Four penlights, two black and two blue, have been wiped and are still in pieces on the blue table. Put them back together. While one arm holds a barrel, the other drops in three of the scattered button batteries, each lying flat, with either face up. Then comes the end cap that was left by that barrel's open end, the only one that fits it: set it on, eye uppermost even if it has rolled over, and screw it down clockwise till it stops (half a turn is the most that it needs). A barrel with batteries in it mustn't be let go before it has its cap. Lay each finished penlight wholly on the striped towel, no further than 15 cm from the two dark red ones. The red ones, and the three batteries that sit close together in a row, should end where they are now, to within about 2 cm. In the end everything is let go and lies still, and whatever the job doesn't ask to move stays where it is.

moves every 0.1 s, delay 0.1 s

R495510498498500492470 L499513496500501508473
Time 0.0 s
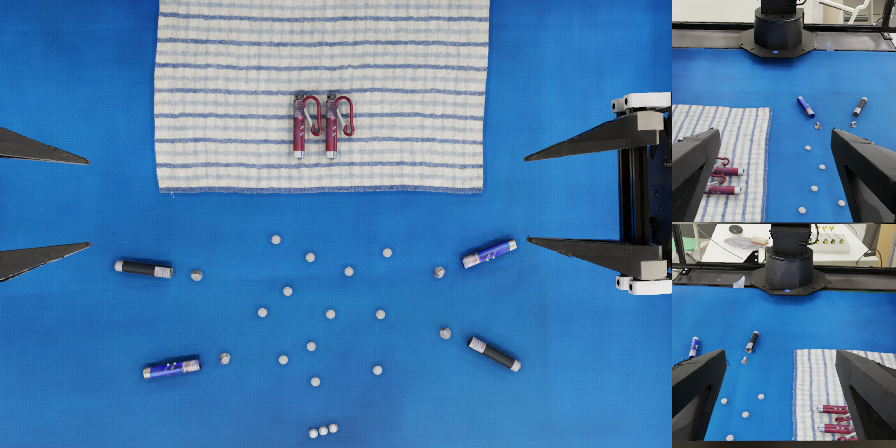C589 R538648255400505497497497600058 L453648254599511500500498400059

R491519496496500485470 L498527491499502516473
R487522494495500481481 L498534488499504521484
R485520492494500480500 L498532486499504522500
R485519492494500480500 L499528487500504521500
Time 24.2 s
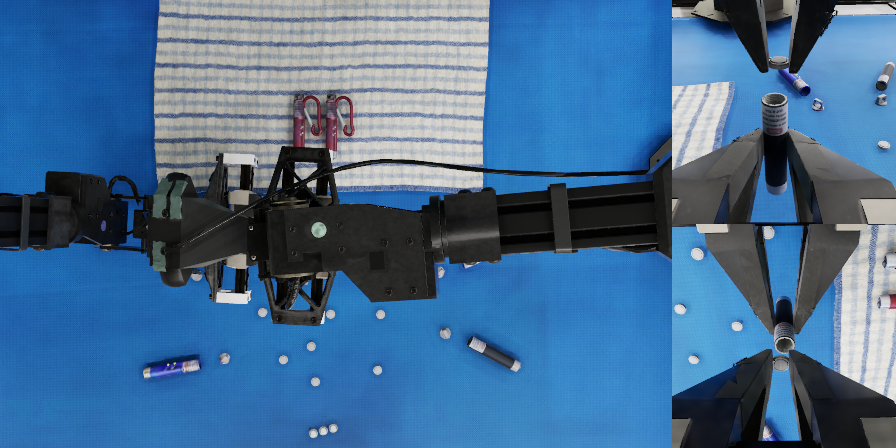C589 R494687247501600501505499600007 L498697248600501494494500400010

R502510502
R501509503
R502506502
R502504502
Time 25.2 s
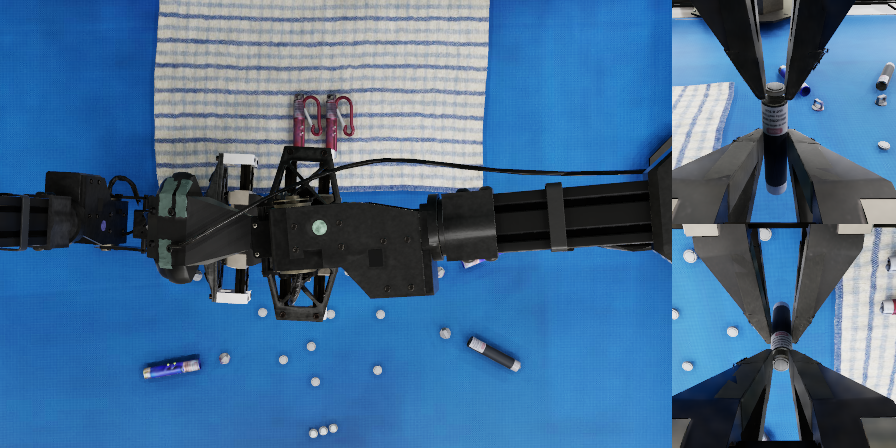C589 R495690248501600501505498600007 L498697248600501494494501400010

hold
R500500501500500500521
R500500499500500500521
R500500500500500500514
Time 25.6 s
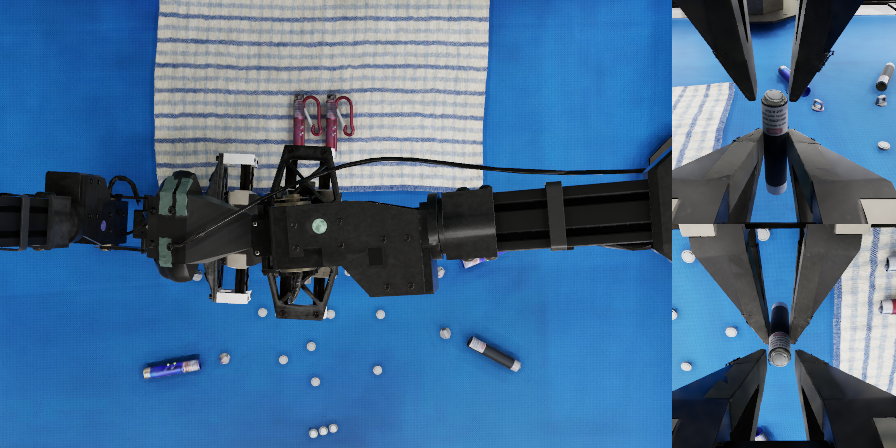C589 R495690248501600501505498600020 L498697248600501494494501400010

hold
R504490494
R508480488
R516485476
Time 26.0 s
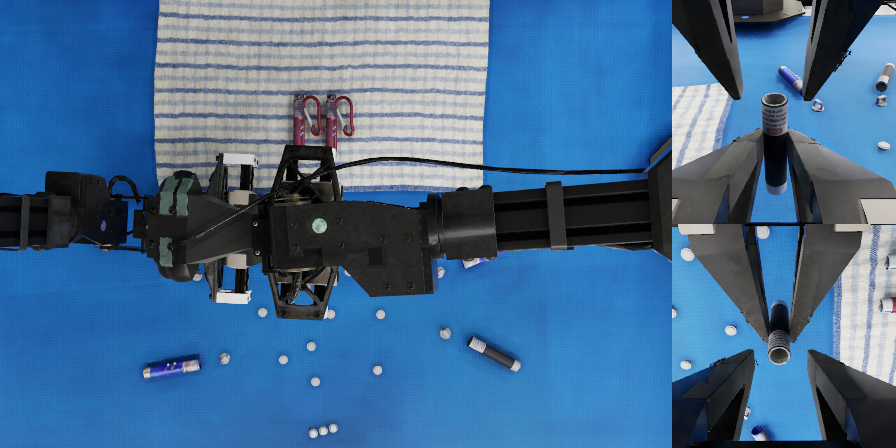C589 R495690248503600502505498600027 L498697248600501494494501400010

R521492467
R522498463500498503500
R519508466500498503500
R517516472 L499502500
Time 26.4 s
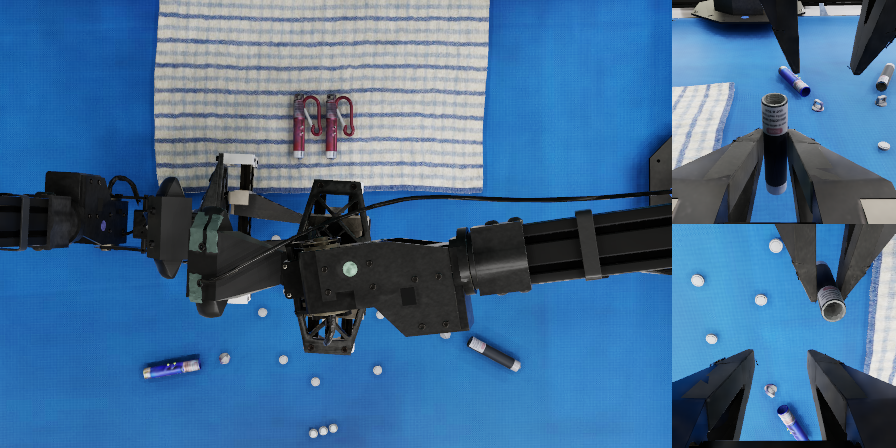C589 R502691239503600502505498600027 L498697248600501494494501400010

R515521475
R516522475
R515522476
R514520476
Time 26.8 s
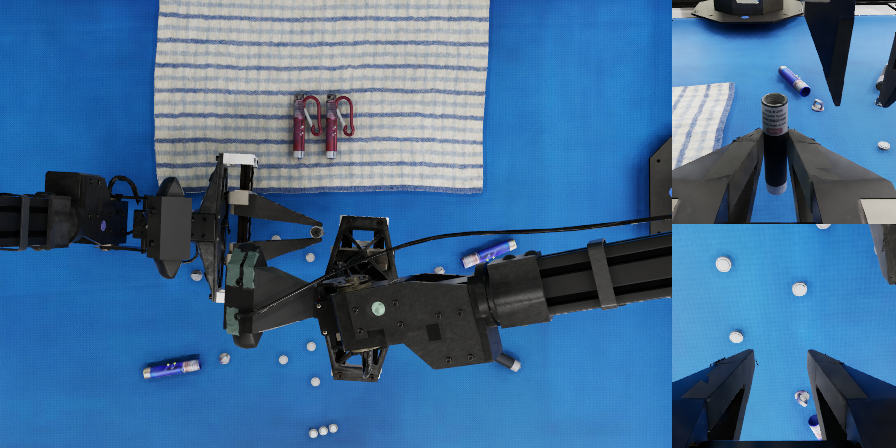C589 R508700232503600502505498600027 L498697248600501494494501400010

R510514483
R507513487
R505513490
R505514492
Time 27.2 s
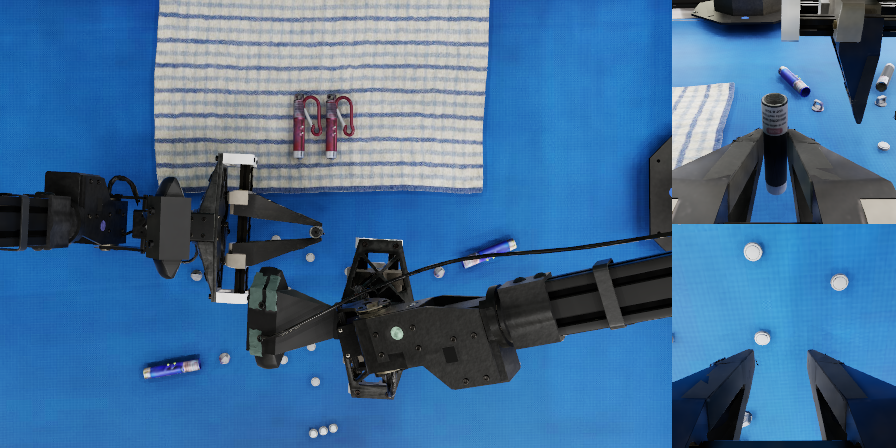C589 R511706227501600502505498600027 L498697248600501494494501400010

R505514491
R504511493
R504508494
R503509495
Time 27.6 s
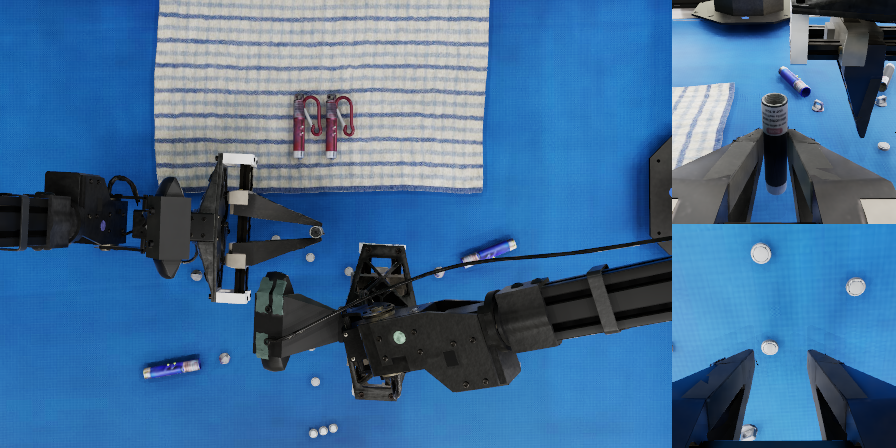C589 R512710226500600502505498600027 L498697248600501494494501400010

R502509496
R503511496
R503510496
R503506496
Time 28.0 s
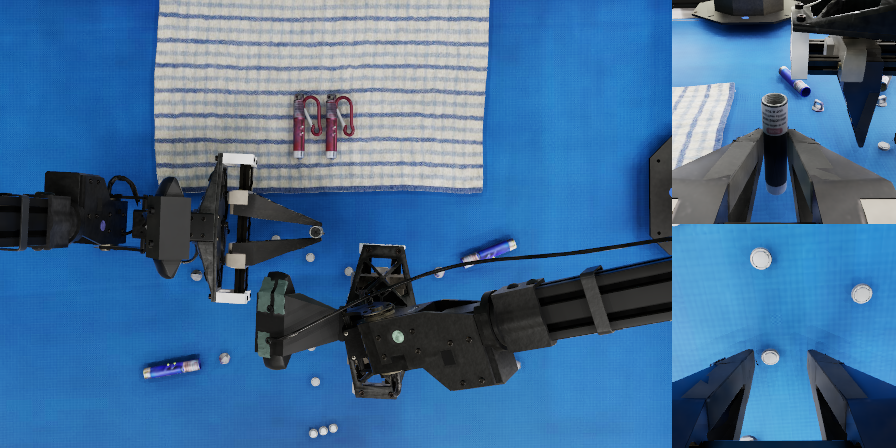C589 R512713226500600502505498600027 L498697248600501494494501400010

R503504495
R502502496
R503503496
R502502496
R502502496
R502502496
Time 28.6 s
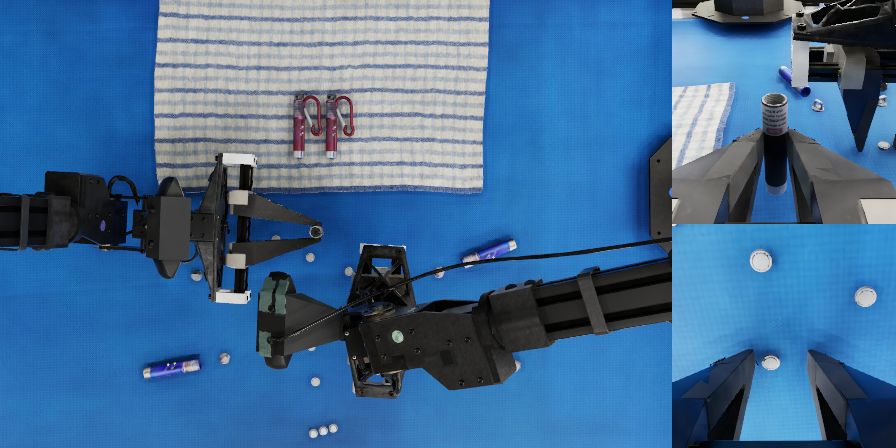C589 R513714226501600502505498600027 L498697248600501494494501400010

R502501496
R502502496
R502500497
R502501497500499500479
R502501497500499500479
R502500498500500499489
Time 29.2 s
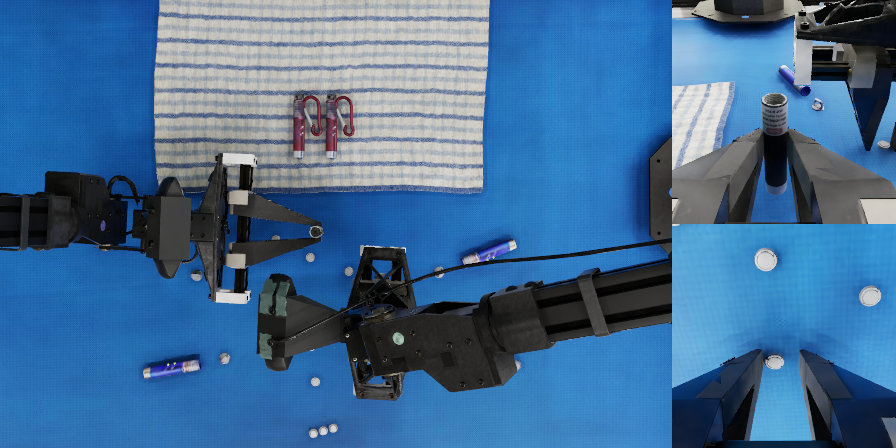C589 R513714225500600502505498600013 L498697248600501494494501400010

hold
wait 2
R498480505
R495460509
R484446518
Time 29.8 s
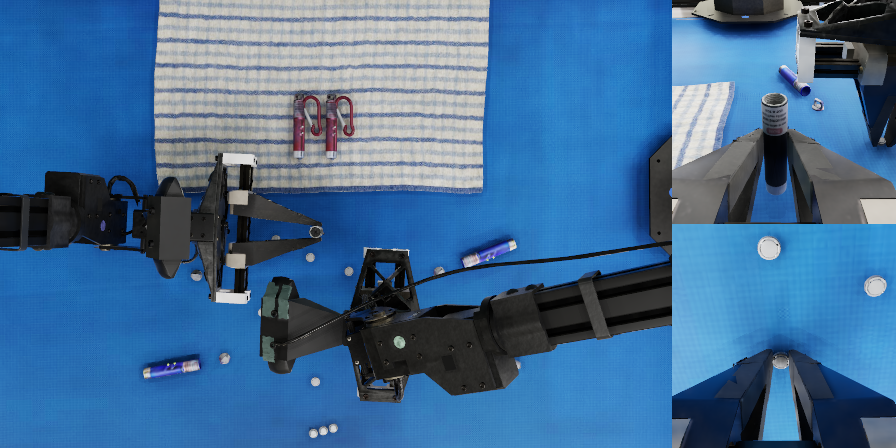C589 R514712225504600503504497600007 L498697248600501494494501400010

R473438527499500504500
R469439534499501505500
R470441537499502504500
R471452533499501504500
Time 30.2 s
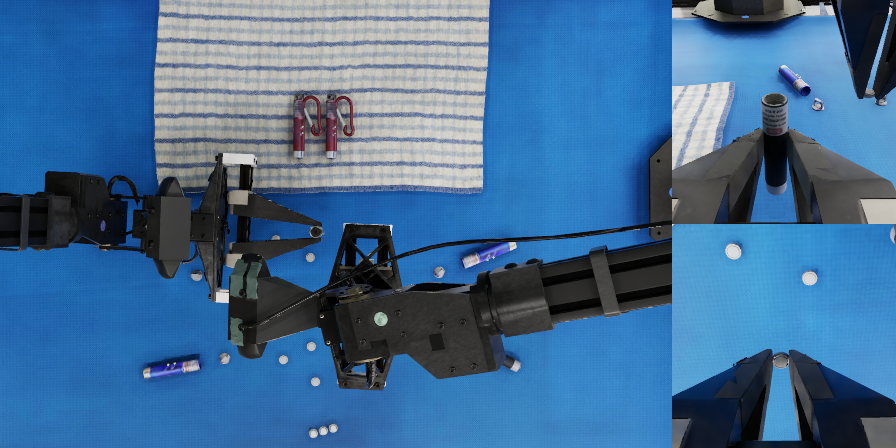C589 R508697232505600502504497600007 L498697248600501494494501400010

R474464530500501504500
R479475524500501503500
R483483519
R486491516
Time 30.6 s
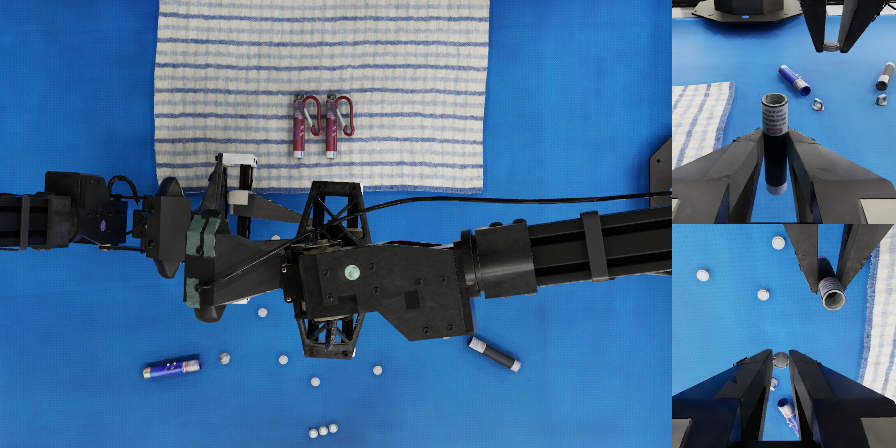C589 R501687241503600502505498600007 L498697248600501494494501400010

R487496515
R488498513
R489497511
R490498510
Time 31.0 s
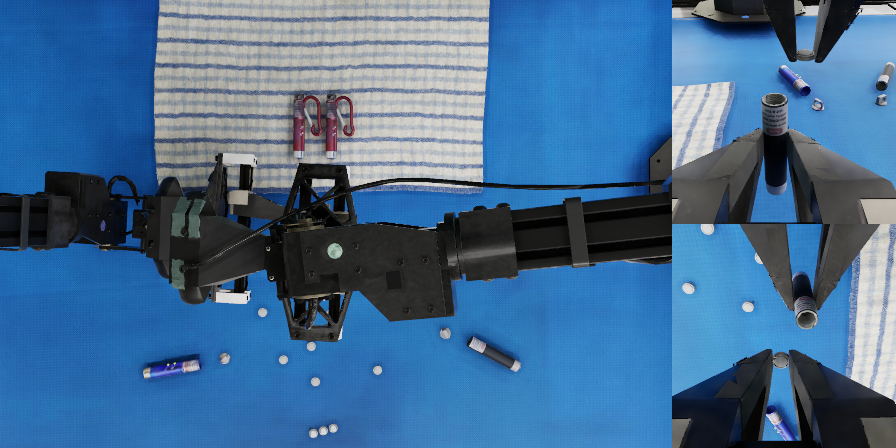C589 R498687244504600502505498600007 L498697248600501494494501400010

R490497511
R489496511500500503500
R490495511500500503500
R492495508
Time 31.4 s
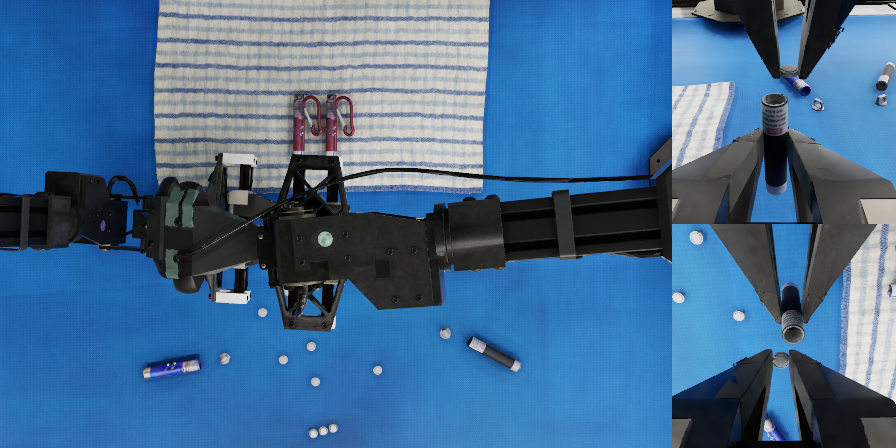C589 R497689246504600502504498600007 L498697248600501494494501400010

R493494506500500503500
R493494505
R493493505
R494493504
R495493504
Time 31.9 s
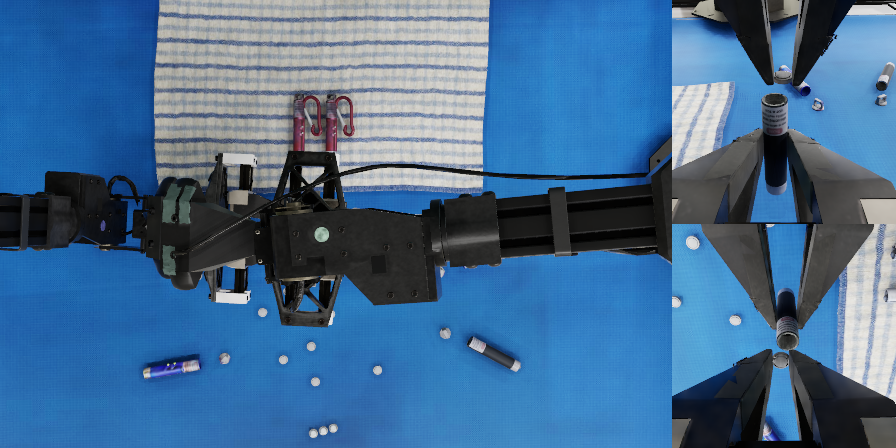C589 R496689247503600502504498600007 L498697248600501494494501400010

R495494504
R497495503
R498497501
R499498501
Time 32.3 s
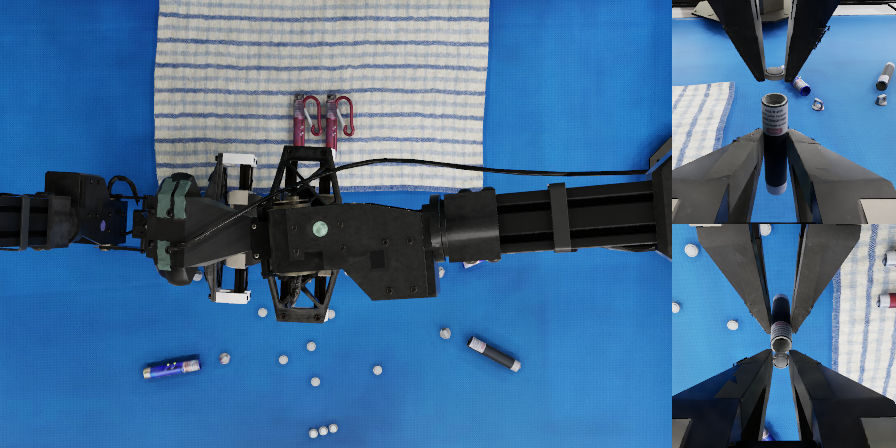C589 R495688248502600502504498600007 L498697248600501494494501400010

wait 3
R500498499
R500502500
R500505499
R501507499
R502507500
R503506500
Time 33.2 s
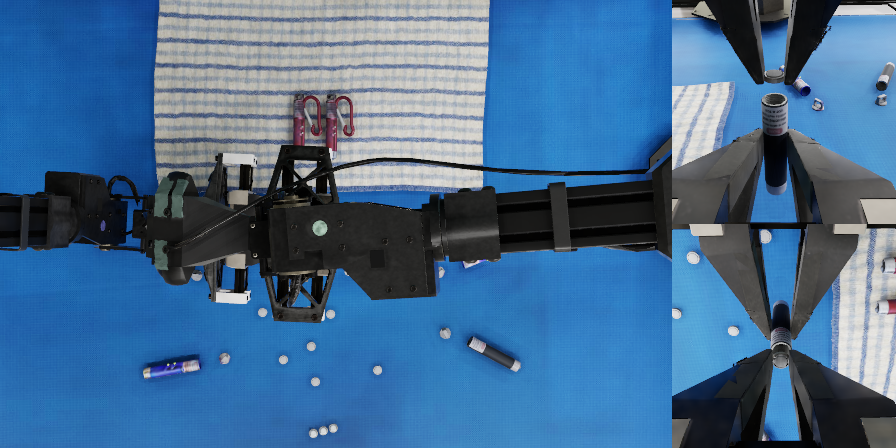C589 R494688248500600502504498600007 L498697248600501494494501400010

R504507500
R504506500
R505506499
R505507500
R503505500
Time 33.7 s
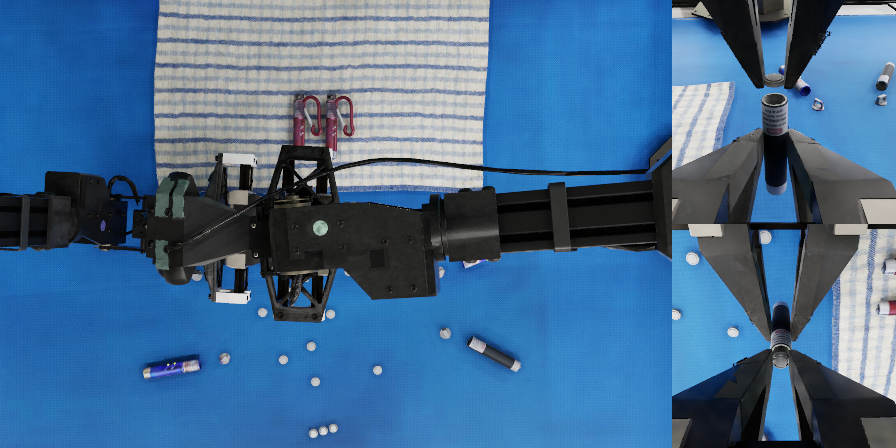C589 R494689248500600502504498600007 L498697248600501494494501400010

R502502500
R501502500
R501502499
R501501500
hold
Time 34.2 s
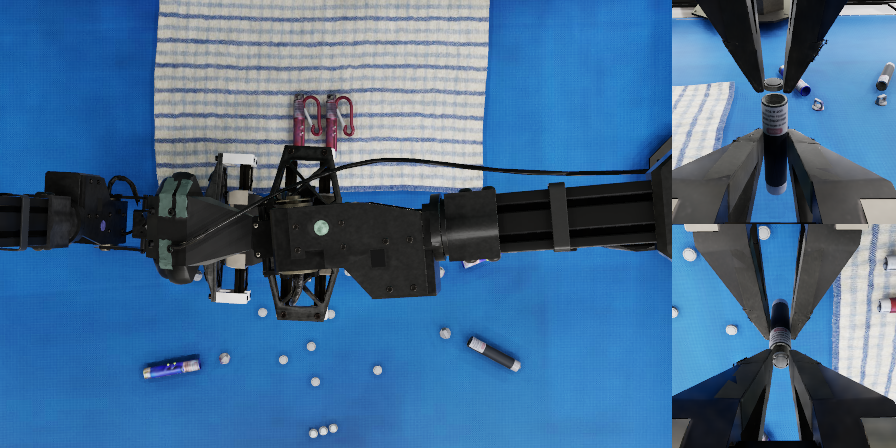C589 R495689248501600502504498600007 L498697248600501494494501400010

hold
hold
R500501500500500500521
R500500500500500500521
R500500499500500500514
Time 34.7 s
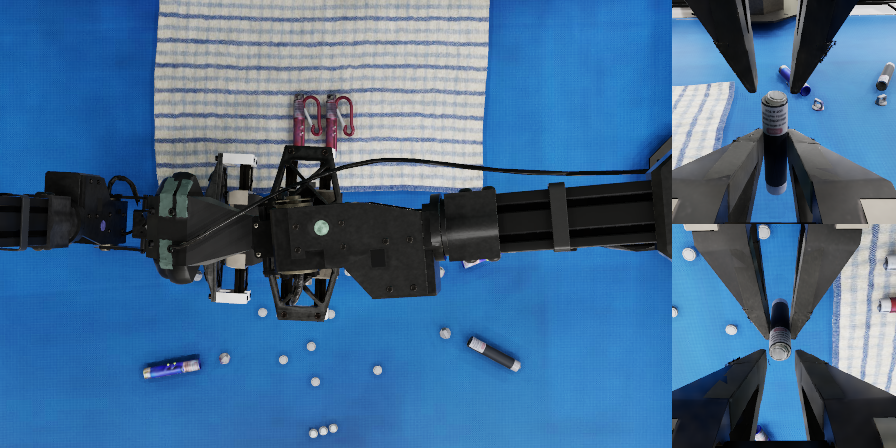C589 R495690248501600502504498600020 L498697248600501494494501400010

hold
R499489492
R500480485
R498484472
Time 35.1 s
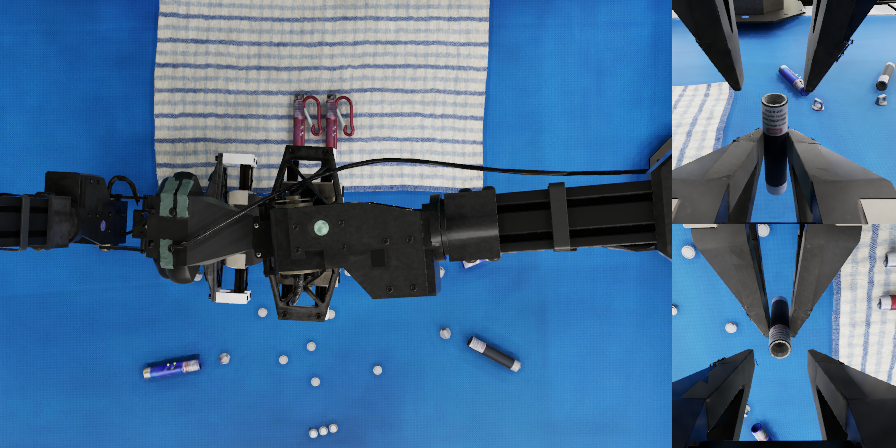C589 R495689247502600502505498600028 L498697248600501494494501400010

R497490460
R496496456
R496507458
R496516461
